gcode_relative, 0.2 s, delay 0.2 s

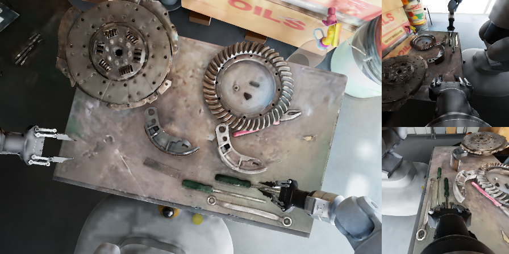R 295 -271 16, -1 61 -79, 100 0 0, 19. L 279 270 176, 6 -64 -77, -100 -9 0, 46. Camera 362 -36 995, 6 2 -100, 25 -97 -1

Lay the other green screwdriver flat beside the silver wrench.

T1 G91 G1 X0.3 Y-12.4 Z36.7 A0.1 B-0.1 C0.1 S19.7
T2 G91 G1 X0.0 Y0.0 Z0.0 A0.0 B0.0 C0.0 S45.5
